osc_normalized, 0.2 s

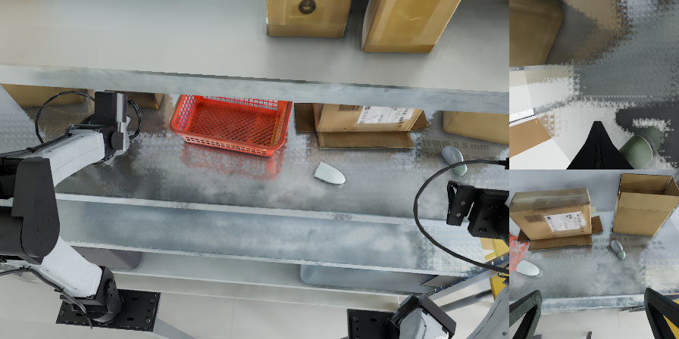R 189 -361 230, 83 -2 -56, -3 -100 1, 98. L 360 439 23, 36 71 -61, -14 -60 -78, 0. Camera -93 -14 739, 50 4 -87, 8 -100 0

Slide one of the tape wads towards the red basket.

[0.000, 0.000, 0.000, 0.000, 0.000, 0.000, -1.00, -0.032, -0.180, 0.002, -0.041, -0.068, -0.066, 1.00]
